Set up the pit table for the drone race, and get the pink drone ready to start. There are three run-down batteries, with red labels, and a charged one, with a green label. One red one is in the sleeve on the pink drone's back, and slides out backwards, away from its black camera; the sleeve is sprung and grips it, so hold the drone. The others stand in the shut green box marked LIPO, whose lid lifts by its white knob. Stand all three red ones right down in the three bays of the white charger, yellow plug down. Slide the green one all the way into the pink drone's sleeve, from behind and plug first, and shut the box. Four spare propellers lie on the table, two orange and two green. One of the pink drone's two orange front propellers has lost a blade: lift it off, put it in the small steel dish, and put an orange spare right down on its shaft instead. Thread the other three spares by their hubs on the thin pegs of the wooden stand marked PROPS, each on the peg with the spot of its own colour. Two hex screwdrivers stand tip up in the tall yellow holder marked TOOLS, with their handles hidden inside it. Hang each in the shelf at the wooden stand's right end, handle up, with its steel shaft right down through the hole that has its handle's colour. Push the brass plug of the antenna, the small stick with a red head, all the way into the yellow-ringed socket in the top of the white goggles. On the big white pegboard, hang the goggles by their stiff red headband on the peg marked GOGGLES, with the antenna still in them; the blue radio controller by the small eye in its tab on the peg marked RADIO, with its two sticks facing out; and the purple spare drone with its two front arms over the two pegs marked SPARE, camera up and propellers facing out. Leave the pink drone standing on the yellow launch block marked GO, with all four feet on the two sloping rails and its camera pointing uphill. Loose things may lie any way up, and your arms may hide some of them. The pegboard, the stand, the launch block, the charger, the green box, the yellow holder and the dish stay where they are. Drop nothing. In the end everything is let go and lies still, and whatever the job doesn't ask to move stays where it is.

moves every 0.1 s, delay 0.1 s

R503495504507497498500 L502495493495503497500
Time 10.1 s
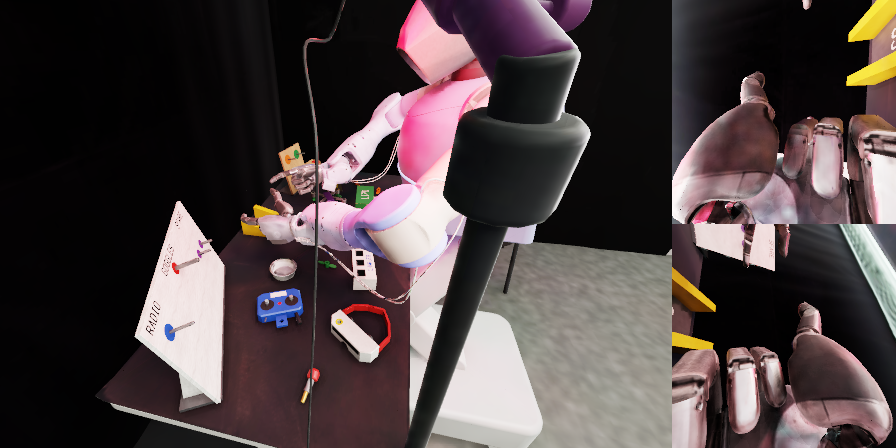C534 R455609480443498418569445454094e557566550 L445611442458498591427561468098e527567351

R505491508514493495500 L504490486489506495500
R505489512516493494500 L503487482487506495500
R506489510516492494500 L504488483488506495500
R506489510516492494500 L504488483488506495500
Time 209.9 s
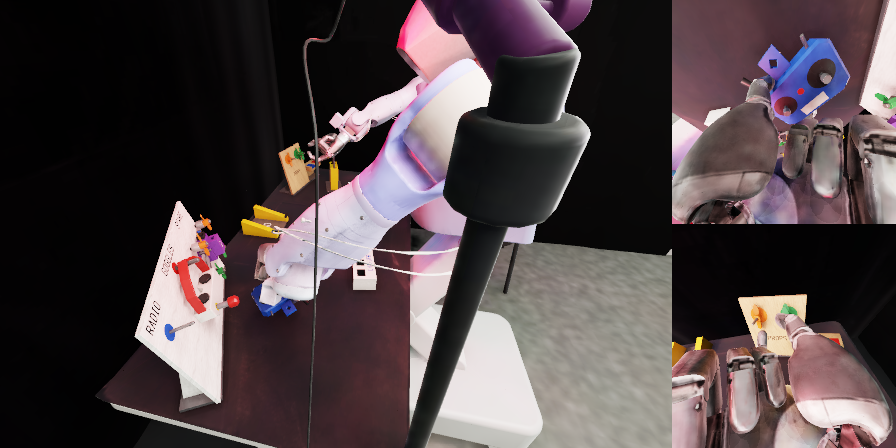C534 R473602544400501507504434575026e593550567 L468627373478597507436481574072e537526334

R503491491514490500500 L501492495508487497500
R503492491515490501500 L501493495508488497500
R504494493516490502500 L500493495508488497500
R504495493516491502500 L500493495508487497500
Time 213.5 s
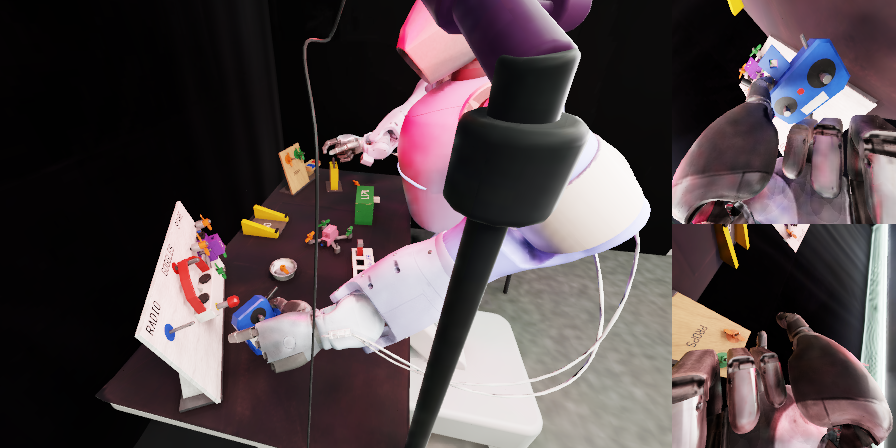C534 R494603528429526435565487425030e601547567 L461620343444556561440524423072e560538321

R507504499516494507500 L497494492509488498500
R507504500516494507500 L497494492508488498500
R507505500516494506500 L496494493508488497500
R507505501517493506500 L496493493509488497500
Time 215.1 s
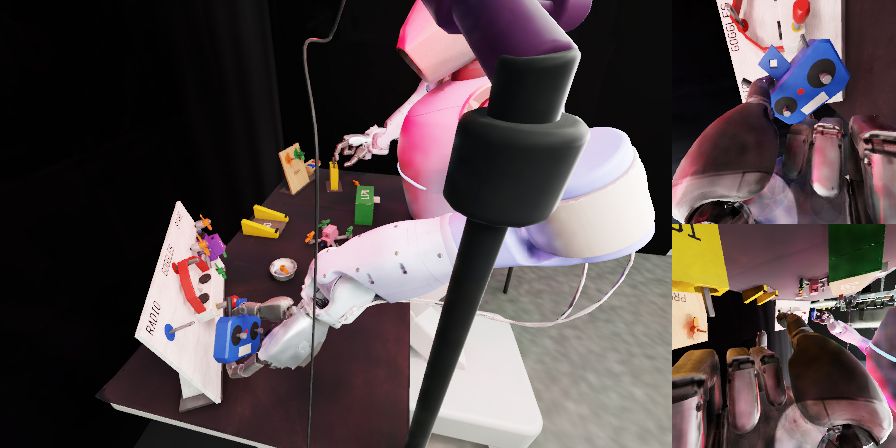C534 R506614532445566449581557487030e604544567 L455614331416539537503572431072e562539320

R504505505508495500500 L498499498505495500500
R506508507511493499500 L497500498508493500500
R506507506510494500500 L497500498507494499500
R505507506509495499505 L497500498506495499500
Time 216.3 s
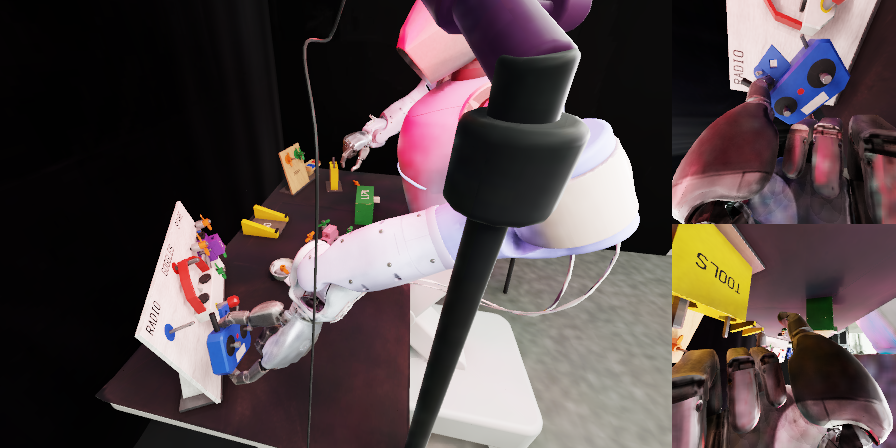C534 R513623540461586467583549526034e605543567 L453614328409532526518587455072e558537321

R505508508508495497500 L497499500506495500500
R505508508508495497500 L497499500506495500500
R505507507507496497500 L497499500505496500500
R504506506506496497500 L497499500505497500500
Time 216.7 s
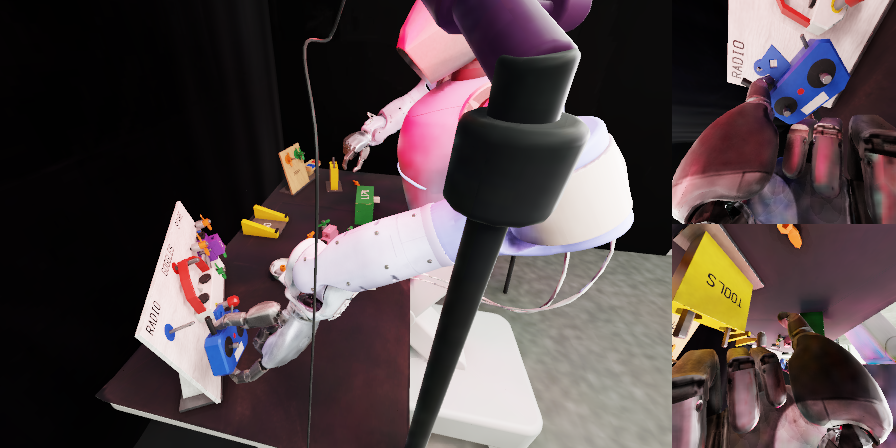C534 R515626544468591475583540538034e605543567 L451614328407530521522591465072e557536322

R504506506505496497500 L498499500505497500500
R504506506505497498500 L498499500504497500500
R503505505505497498500 L498499500504497501500
R502504505504497498500 L498499501504497501500
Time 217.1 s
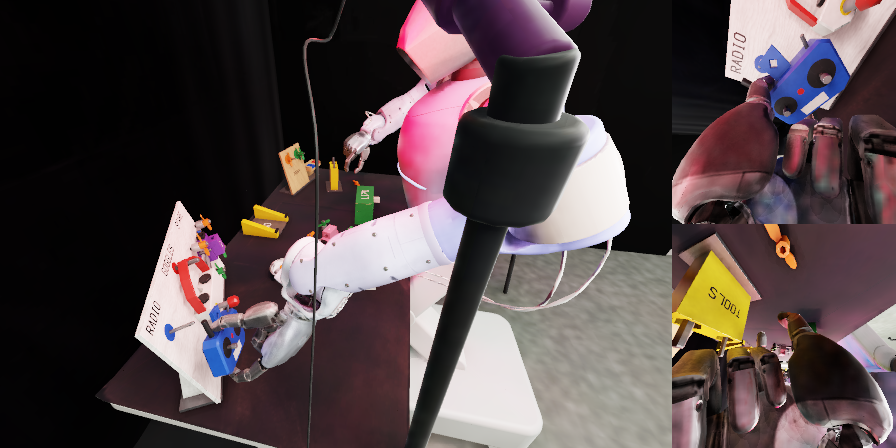C534 R517629546472594480582534545034e605543567 L451614328406529519523593473072e556536322

R502504504504498498500 L498499500503498500500
R502503503503499499500 L498499500
R502502502502498499500 L499499501502499500500
R502502503503498499500 L498499501503498500500
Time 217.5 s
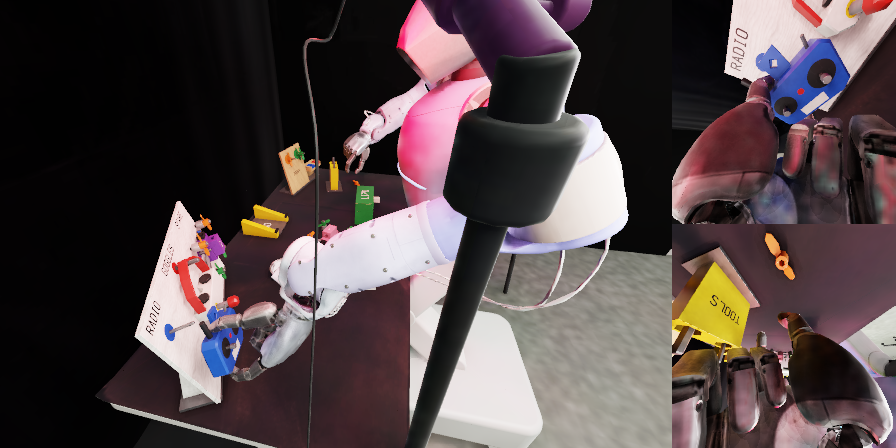C534 R518630547474595483582531548034e605543567 L450614328406529518524594476072e556536322

R501503503503498499500 L498499500503498500500
R501503503
R502502502502499499500 L499500501502499501500
R502502502503498499500 L499500501502498501500
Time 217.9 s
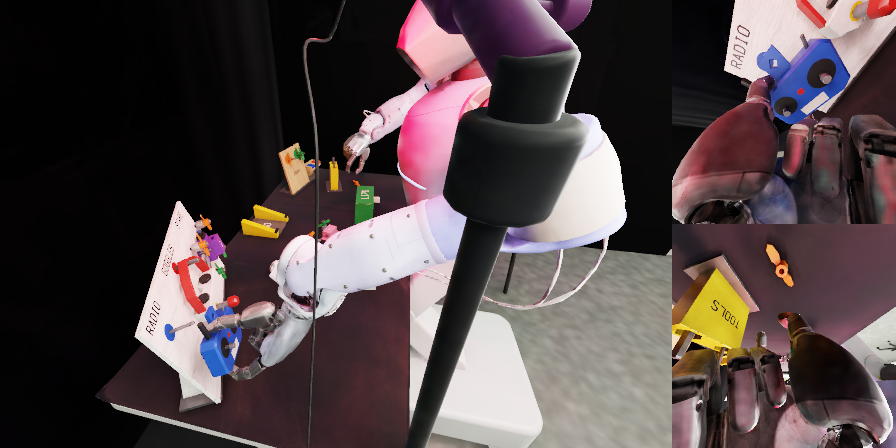C534 R518631548475596486581528551034e604543567 L450614328405528517524595480072e556536322

R501502503503498499500 L499499500502499500500
R502502502 L499499500502499500500
R502502502502499499500 L498499500
R502503503502499498500 L498499500502499500500
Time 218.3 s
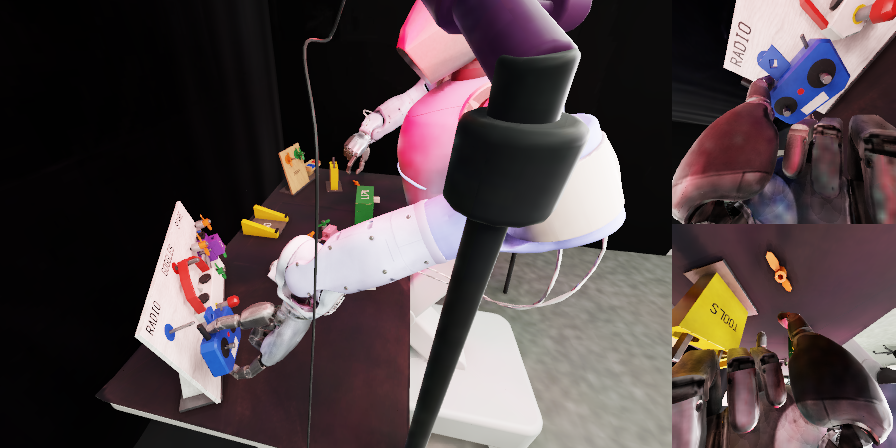C534 R519632550477597490580525554034e604543567 L450614328405527515525595483072e555536322

R501503502502499498500 L499499500502498500500
R501502502503498499500 L499499501502498500500
R501502502
hold
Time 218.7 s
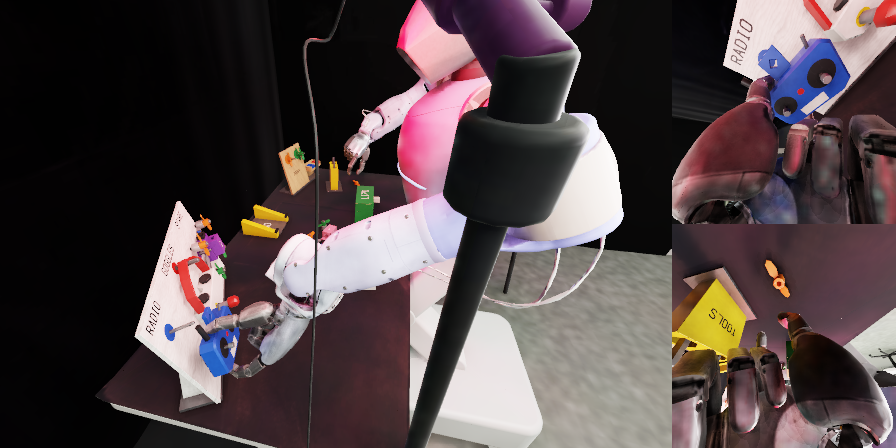C534 R519633551479597492580522556034e604543567 L449614328405527514525596486072e555536322

hold
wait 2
R502502503503498499500 L499499500503498500500
R504505505505497498500 L498499500505497500500
R504505505505497497500 L497499501504497501500
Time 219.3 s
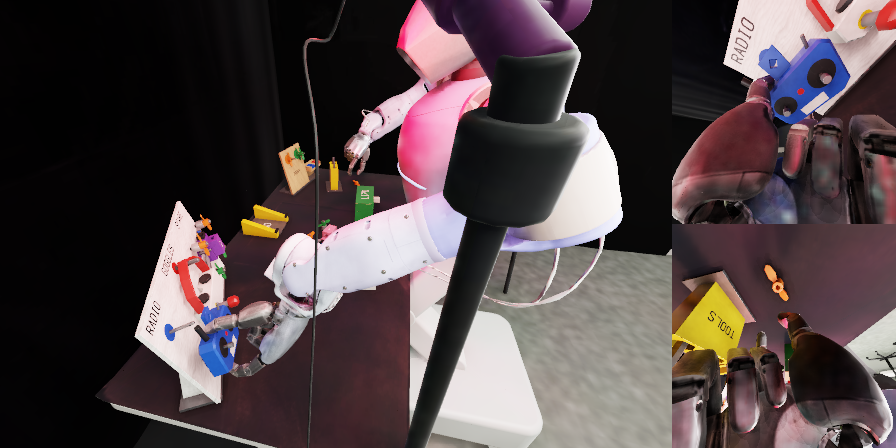C534 R520634552480598495578519559034e604544567 L449613328404527513526596490072e555536323

R503505505505497497500 L498500501504497501500
R502504505504498498500 L498500500504498500500
R502504504504498499500 L499499500503498500500
R502503503503498499500 L499499500
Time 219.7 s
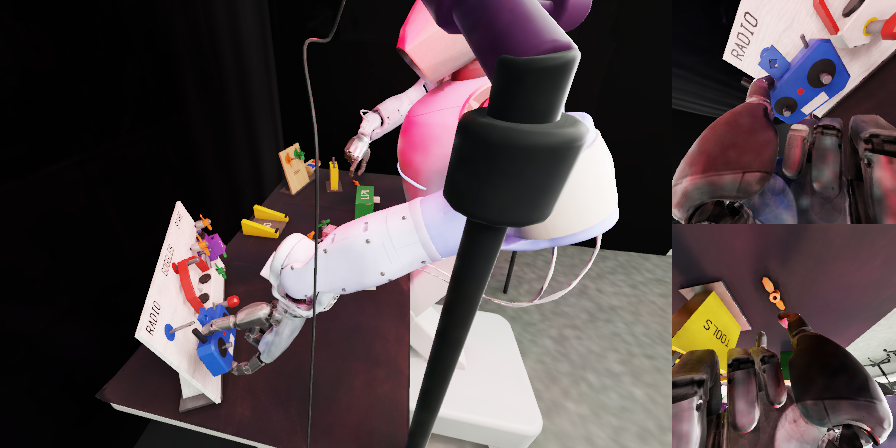C534 R522636554484599501576512564034e603544567 L448613328404526510525597496072e554536323

R502502503502499499500 L499500500502499500500
R502502504503499499500 L499500500503498500500
R501503503503498499500 L499499500503498500500
R501502503502498499500 L499499500
